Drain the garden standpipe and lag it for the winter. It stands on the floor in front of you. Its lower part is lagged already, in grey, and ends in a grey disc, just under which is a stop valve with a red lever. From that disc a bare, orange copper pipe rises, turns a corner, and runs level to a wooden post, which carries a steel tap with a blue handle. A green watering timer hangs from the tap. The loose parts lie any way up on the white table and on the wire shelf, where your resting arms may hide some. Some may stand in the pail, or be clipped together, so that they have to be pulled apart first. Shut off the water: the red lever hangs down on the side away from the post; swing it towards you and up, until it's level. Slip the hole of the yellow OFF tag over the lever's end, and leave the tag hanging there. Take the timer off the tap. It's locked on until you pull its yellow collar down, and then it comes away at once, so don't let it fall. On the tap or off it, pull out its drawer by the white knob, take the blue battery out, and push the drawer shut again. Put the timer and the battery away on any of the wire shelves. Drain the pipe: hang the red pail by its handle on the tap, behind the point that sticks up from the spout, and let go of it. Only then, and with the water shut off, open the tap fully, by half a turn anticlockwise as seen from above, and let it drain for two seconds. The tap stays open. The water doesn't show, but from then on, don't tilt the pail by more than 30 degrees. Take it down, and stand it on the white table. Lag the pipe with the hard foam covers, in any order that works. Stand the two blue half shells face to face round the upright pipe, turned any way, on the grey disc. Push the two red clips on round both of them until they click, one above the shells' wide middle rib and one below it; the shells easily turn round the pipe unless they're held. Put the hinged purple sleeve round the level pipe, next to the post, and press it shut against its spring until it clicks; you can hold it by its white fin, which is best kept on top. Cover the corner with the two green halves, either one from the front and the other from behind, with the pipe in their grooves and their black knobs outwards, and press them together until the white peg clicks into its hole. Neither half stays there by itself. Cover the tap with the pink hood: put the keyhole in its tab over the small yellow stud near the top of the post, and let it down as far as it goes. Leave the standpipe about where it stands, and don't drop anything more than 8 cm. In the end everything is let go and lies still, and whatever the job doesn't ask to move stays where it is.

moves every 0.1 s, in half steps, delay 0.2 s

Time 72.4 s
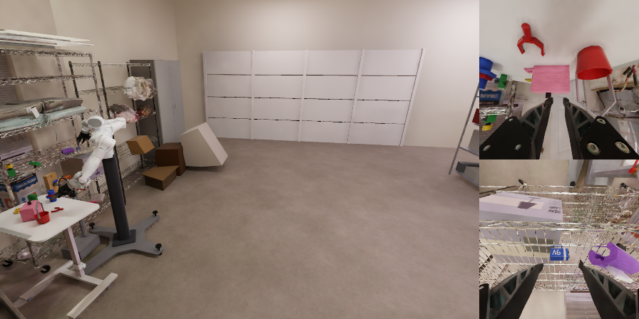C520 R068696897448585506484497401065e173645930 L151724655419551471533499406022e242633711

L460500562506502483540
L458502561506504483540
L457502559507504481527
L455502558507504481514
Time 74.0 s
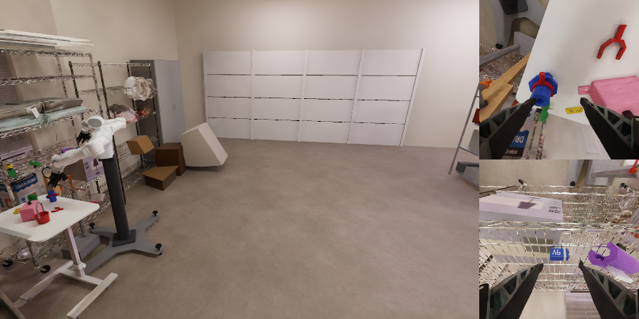C520 R068696897448585506484497401065e173645930 L122728698461592492519499402081e224643699

L485504512500504494500
L489510513500506489500
L486508516501506492500
L488506510500504494500
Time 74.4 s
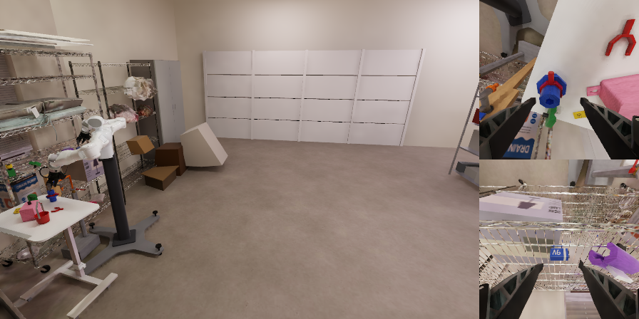C520 R068696897448585506484497401065e173645930 L120730702468595494514499401081e217649696

L490506509500502494500
L492504510500502494500
L492504510500504494500
L490504509499504496500
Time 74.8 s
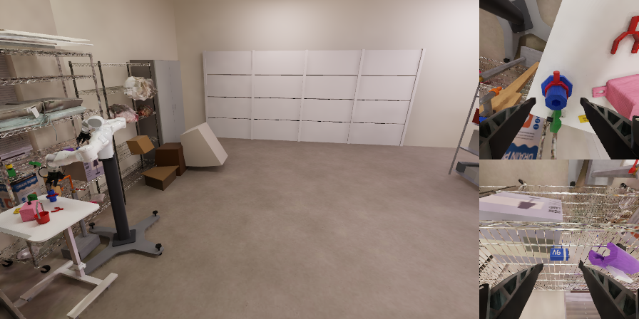C520 R068696897448585506484497401065e173645930 L118731704473596495512499401081e213652695

L494504504
hold
hold
hold
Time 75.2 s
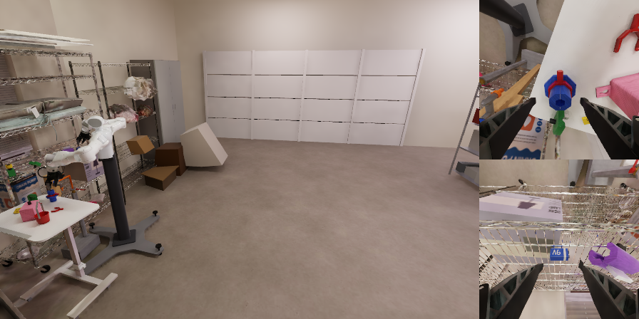C520 R068696897448585506484497401065e173645930 L117732706475597496510498401081e210654695

L492522497501500498493
L487538495501500498493
L491540497501500498495
L492532497
L494528500
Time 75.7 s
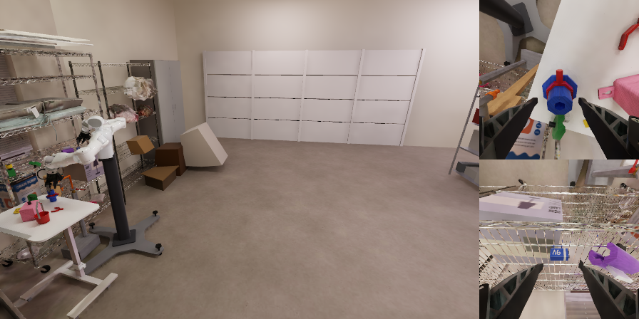C520 R068696897448585506484497401065e173645930 L115737705476597496510499401075e208656695

L496522501
L496516499
L496514499
L498516499
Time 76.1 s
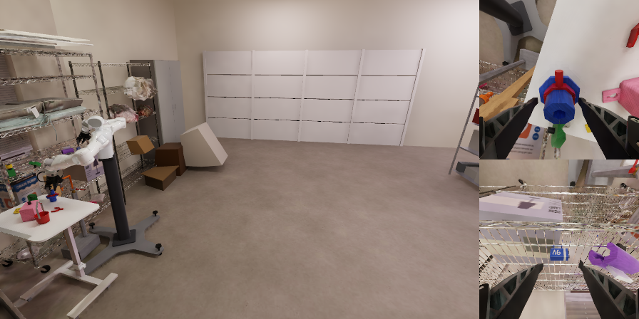C520 R068696897448585506484497401065e173645930 L114741705476597496510499401074e206658695

L498518499
L497516501e490492498
L497512501e492490497
L500504500
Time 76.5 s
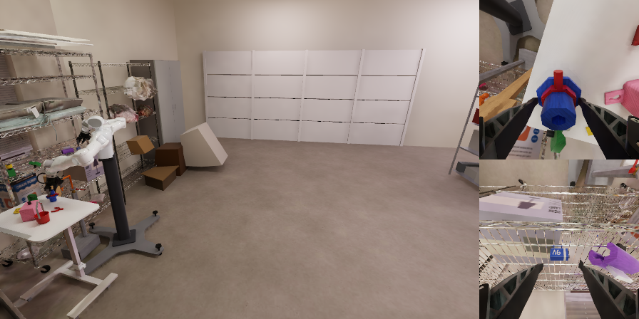C520 R068696897448585506484497401065e173645930 L113745705476597496510499401074e205659695

hold
L498500499499500502460
L498500499499500502460
L502500501500500500460
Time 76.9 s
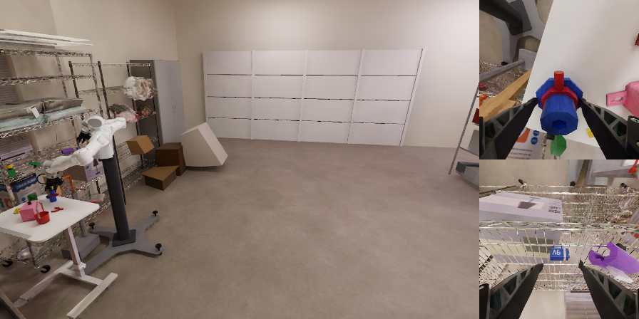C520 R068696897448585506484497401065e173645930 L113745705476597496510499401067e204658694

L502500501500500500460
L502500501500500500460
L500500500500500500460
hold
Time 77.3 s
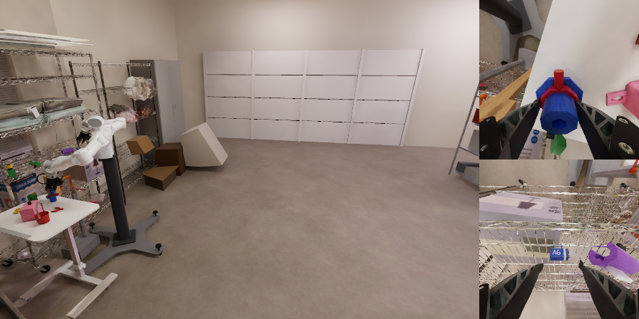C520 R068696897448585506484497401065e173645930 L113745705475597496510498401055e204658694

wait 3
L500490500
L500478500
L498470499
L498470499
L498482499
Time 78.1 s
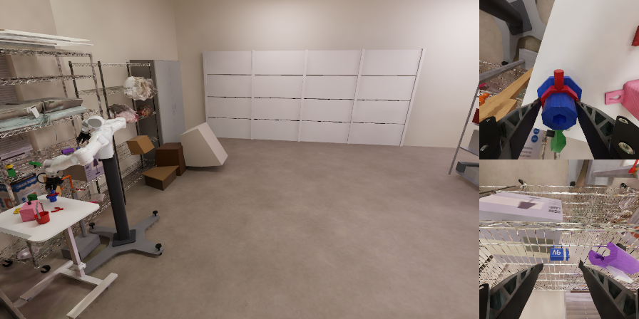C520 R068696897448585506484497401065e173645930 L113742705476597496510499401055e204657694

L498492499
hold
hold
hold
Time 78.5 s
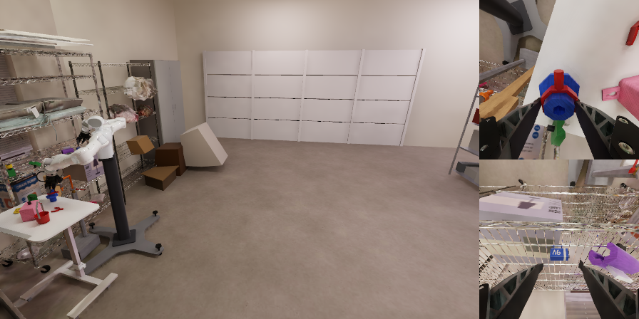C520 R068696897448585506484497401065e173645930 L113740705475597496510499401055e205656694

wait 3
R511506474489498496500 L499480502
R522512446475496493500 L499462502
R526514435470496493500 L496446501
R525516437470496493500 L497442503
R527516438471496492500 L492460527503494497490
R527518438471496492500e510486497 L492480550505488493490
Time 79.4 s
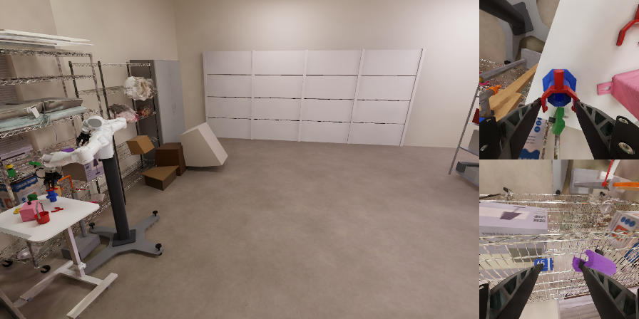C520 R073699885453587487487478403065e175645930 L113730705475597496511499401055e205654694

R527520438471496492500e507486498 L488494568505488491490
R528524440472498490500 L490500569503488491490
R526526439472498490472 L492506569502486488490
R526528441474496489472 L492508569503486486490
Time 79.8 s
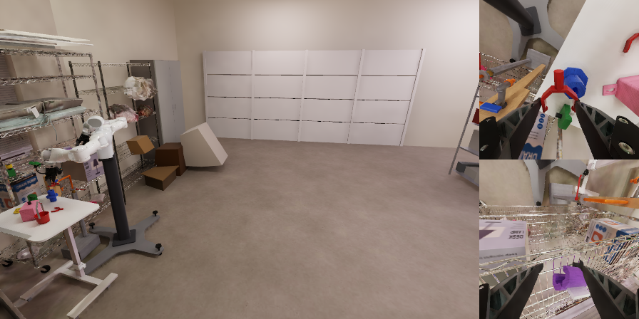C520 R079703872459585467487459410065e176645930 L111727717482598497521501402055e197652694

R528530442474496489476 L492510569501484485490
R528530440472498490490 L493510566500482487490
R528532442472498490495 L494510568500484487490
R528532442474498489500e482494502 L497512567498484487490e425488519
